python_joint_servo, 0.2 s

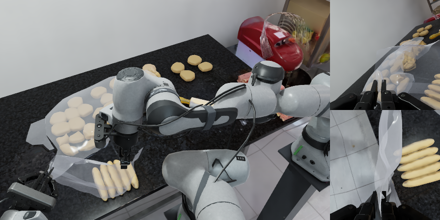R joints 81 74 -73 -11 77 87 3, 187 496 273, -5 19 -98, 92 -36 -11, 10. L joints -27 -69 100 -119 -9 109 135, 279 720 279, 80 -57 -19, -58 -65 -50, 9. Camera -327 629 1057, 61 -34 -72, -49 -87 0
right.servo_j([1.418, 1.293, -1.277, -0.186, 1.342, 1.513, 0.049])
right.gripper.move(0.010)
left.servo_j([-0.470, -1.204, 1.743, -2.081, -0.150, 1.904, 2.361])
left.gripper.move(0.009)

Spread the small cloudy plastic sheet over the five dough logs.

right.servo_j([1.368, 1.319, -1.188, -0.208, 1.432, 1.562, 0.003])
right.gripper.move(0.000)
left.servo_j([-0.520, -1.064, 1.740, -2.056, -0.076, 1.940, 2.269])
left.gripper.move(0.000)
